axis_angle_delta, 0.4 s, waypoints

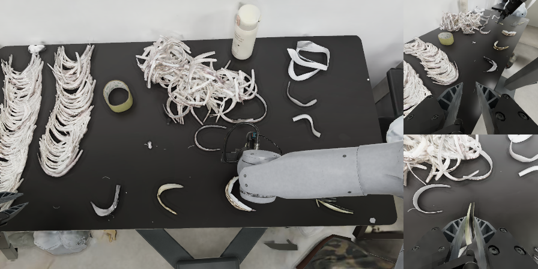R 406 -116 50, 44 -6 -90, -14 -99 0, 14. L 296 447 138, 41 -58 -71, -82 -58 0, 25. Camera 165 22 925, 33 -2 -94, -6 -100 0

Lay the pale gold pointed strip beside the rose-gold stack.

right position: 0.0 0.7 -3.5; rotation: -0.46 0.66 0.59 0.2; gripper: 2.9
left rotation: 0.92 0.11 -0.38 0.1; gripper: 2.5
